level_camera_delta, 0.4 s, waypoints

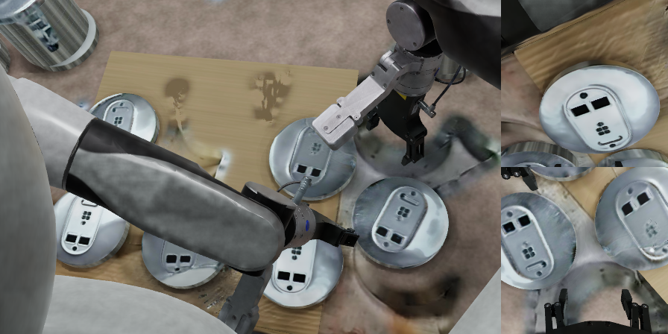R 61 818 409, -16 98 -11, -59 -1 81, 69. L -42 822 289, 23 92 33, -82 0 57, 68. Camera 869, -16 89 42, 98 18 0

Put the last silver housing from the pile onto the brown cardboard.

R570500414498556505501 L516498485498556505501
